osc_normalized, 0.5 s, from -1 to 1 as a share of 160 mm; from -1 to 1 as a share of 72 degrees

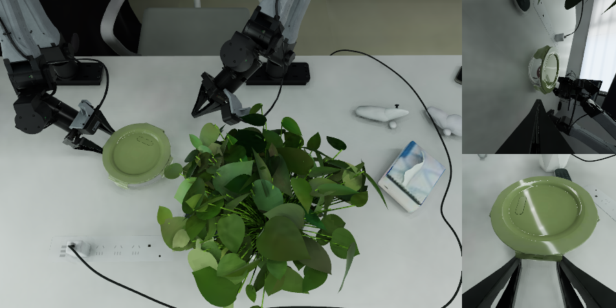R 258 -143 59, 25 74 -62, 94 -34 -3, 53. L 214 90 126, 45 -71 -55, 23 -50 83, 0. Camera 692 165 834, -46 1 -89, 1 100 1

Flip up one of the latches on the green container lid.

[-0.030, 0.236, -0.002, 0.006, 0.012, 0.269, 0.18, 0.006, 0.001, 0.005, -0.002, -0.004, -0.001, 1.00]
